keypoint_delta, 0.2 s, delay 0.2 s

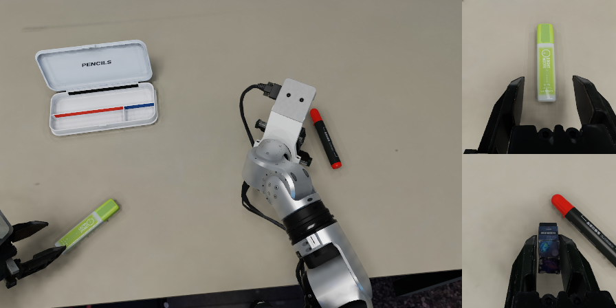R 112 616 352, 36 58 74, 90 -2 -43, 20. L -278 605 153, 60 57 56, 69 -2 -72, 47. Camera 665, 0 90 44, 100 0 0

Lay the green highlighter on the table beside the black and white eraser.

R500482502518502490483503506 L500500500496501503503501497
